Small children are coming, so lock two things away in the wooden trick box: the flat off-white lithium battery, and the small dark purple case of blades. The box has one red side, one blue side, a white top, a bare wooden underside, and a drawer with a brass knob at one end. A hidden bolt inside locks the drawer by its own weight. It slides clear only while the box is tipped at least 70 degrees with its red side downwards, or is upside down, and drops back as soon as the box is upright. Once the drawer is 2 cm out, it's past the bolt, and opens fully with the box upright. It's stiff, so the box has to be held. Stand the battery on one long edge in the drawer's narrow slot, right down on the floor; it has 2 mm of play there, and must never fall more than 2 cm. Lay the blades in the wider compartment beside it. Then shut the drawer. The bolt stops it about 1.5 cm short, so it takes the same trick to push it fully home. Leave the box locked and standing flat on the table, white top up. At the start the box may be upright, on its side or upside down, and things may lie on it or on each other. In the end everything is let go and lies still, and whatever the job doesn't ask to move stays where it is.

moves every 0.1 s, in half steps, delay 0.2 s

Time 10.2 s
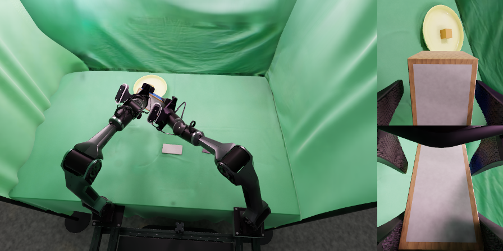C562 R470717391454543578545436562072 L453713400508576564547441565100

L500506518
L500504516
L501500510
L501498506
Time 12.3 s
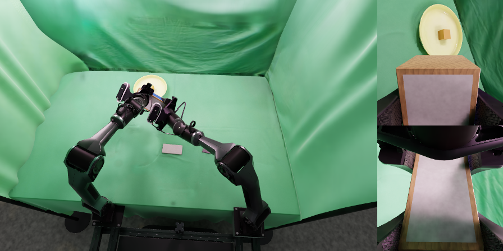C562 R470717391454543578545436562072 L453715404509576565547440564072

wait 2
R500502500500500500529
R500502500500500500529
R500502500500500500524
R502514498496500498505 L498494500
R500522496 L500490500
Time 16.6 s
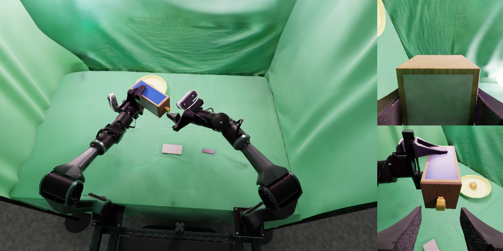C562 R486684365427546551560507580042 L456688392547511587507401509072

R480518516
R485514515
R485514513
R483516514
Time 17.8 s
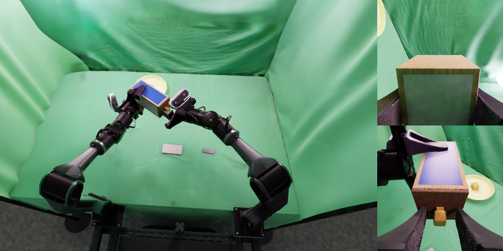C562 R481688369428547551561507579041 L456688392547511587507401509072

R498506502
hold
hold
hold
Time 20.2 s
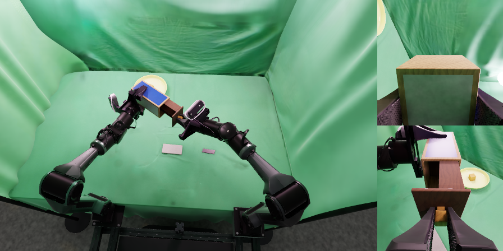C562 R497689357428547552561507579016 L457689391548512587507401509072

R524498478
R520498482
R518500484
R520498482
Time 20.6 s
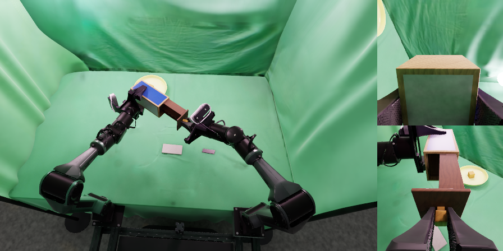C562 R500689355428547552561507579016 L457689392548512587507401509072

R520498482
R520498482
R518498484
R513498487
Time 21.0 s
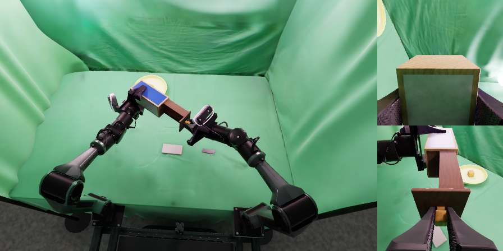C562 R502689352428547552561507579016 L457689392548512587507401509072

R509498491
R509498493
R509498493
R509498493
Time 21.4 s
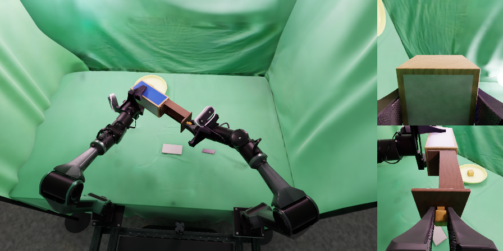C562 R503689352428547552561507579016 L457689392548512587507401509072

R509498493
R509498495
R509498493
R509498493498500500530
R509498495498500500530
R507498495500498498523
R501500494500496498505 L511500495
R499502494 L515500495
L513500495
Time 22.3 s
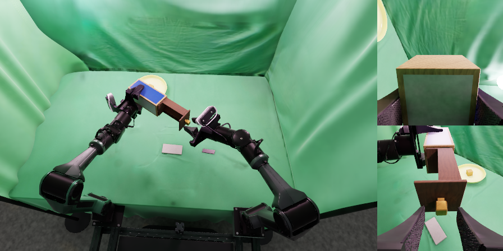C562 R504689352428547551562508578044 L455689392546511588507401509072

L508500497
R517490488 L504500498
R534480477
R545500476497496490500
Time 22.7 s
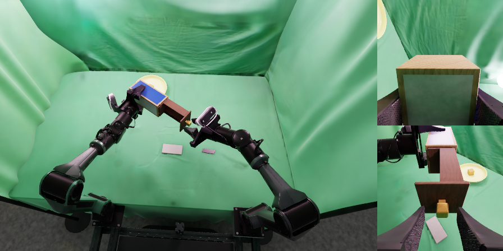C562 R505688351428547551561508579044 L456689392547511588507401509072

R546524480494492479500
R538578498488484463500 L488520501489496509490
R529616515485478450500 L476540504480492518490
R526642525482472442500 L456566500465486531490
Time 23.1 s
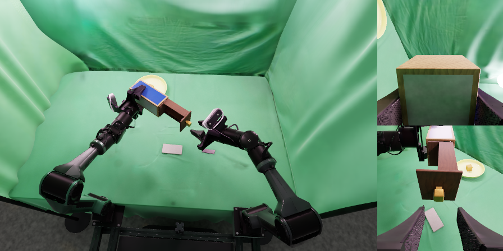C562 R512691348431555547558503581044 L456689392546513588508401511072

R530650527482470440500 L440580492458482538490
R534648519482466442500 L428586481452482543490
R537644514481462444500 L422586472450482543490
R540632506483462448500 L420586458446484539490
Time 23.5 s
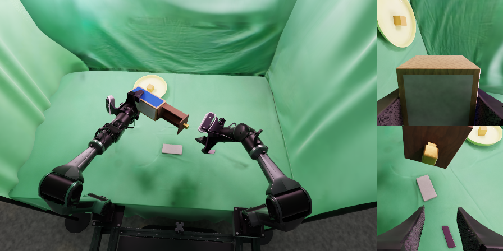C562 R519718351450582527543496590044 L447704390533545583527411537072

R540620502483462452500 L419584446446486537490
R534594499486468462500 L420586432444490539490
R528574499489474471500 L425590422440490534490
R516548500492482481500 L426588410439490532490
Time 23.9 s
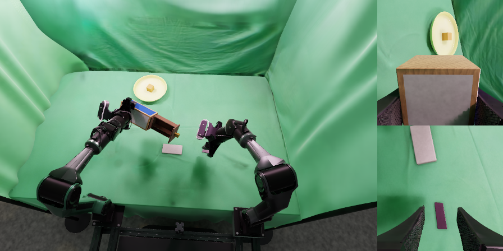C562 R525735351467594512526497597044 L436716383517570570539431560072

R508532501495486487500 L427584400437492532490
R500516502497492494500 L429574389435494530490
R496508502 L429570379433494530490
R494504501 L434562373433496526490
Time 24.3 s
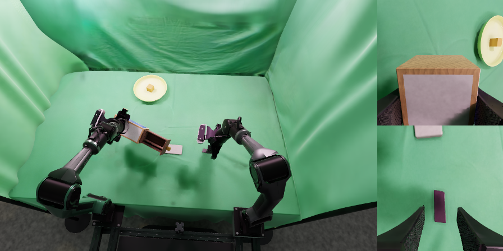C562 R529741351475597506518499598044 L426728369501590543544461581072

R494504501 L440558372435496524490
R492504501 L454556399450496517490
R492504501 L467556424463498512490
R494504501 L480552454477500508490
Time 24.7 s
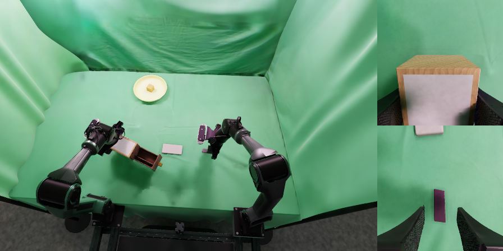C562 R528741351475597506517499598044 L418736352489598514545493589072

L485550470483500506490
L488538481489500505490
L489524485491500505490
L487516485493500505490
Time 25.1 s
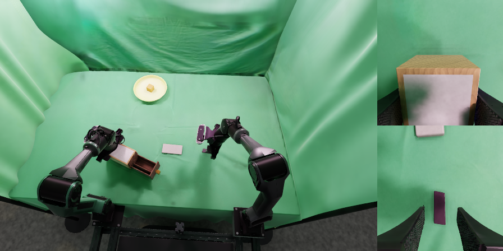C562 R528742351475597505517499599044 L417742348488599507544499590072

L487514485491500505490
L485514485491502505490
L487514485491502505490
L489512485493502505490
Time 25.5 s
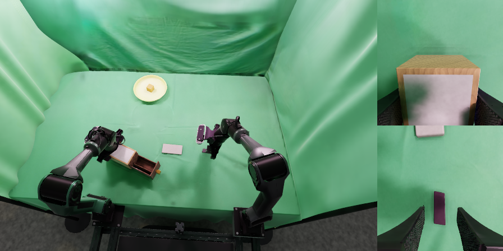C562 R528742351475597505517499599044 L417742348488599507544499590072

L493508489494502503490
L495504493
hold
hold
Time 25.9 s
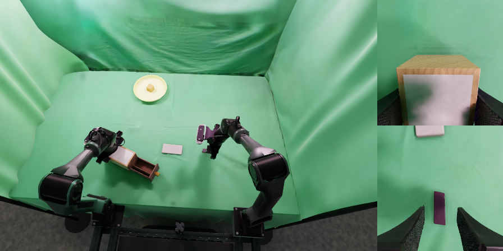C562 R528742351475597505517499599044 L415744347486599505544502590072

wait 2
L500504500
L500510500
L502516500
L502516500
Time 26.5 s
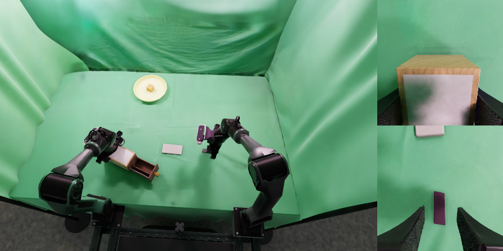C562 R528742351475597505517499599044 L415744347486599504545503589072

L502518502
L500516504
L500518504
L502518502
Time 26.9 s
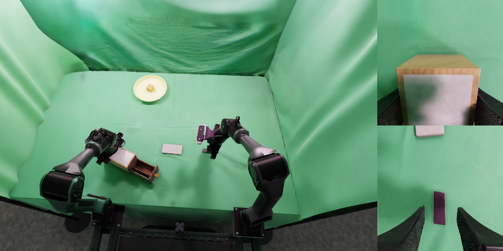C562 R528742351475597505517499599044 L415747346486599503545504589072

L502520502
L502518504
L500500500500500500490
hold
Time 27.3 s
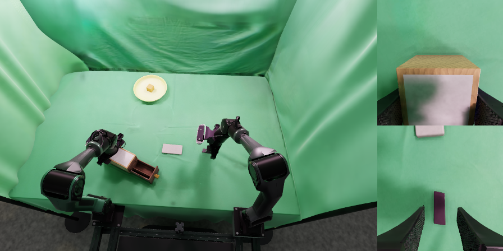C562 R528742351475597505517499599044 L415748346486599503545504589072

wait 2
L500502500500500500528
L500502500500500500528
L500502500500500500523
hold
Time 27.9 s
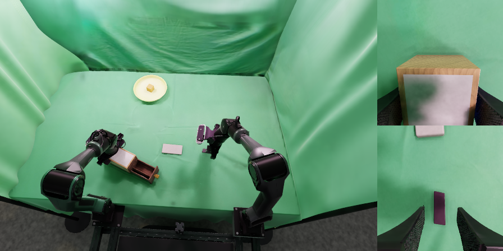C562 R528742351475597505517499599044 L415748346486599503545504589097

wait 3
L502480498
L504460498
L512434497
L518414496502500496500
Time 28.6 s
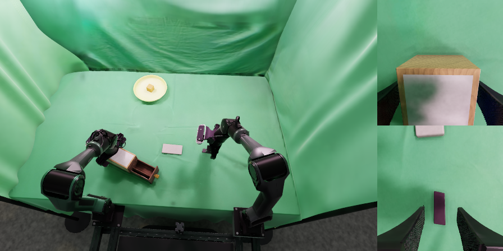C562 R528742351475597505517499599044 L415747347485599503545504589099

L537420496507502489500
L551430497512504483500
L557448497512504481500
L555458497512504481500
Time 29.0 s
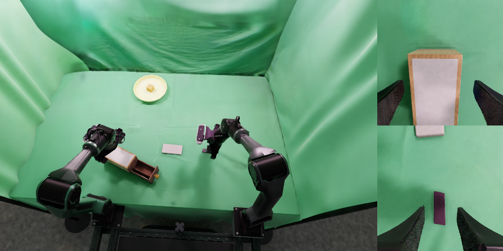C562 R528742351475597505517499599044 L419735347488599507546499589099

L540470498510502485500
L528478497507502489500
L516484498505500492500
L512486499
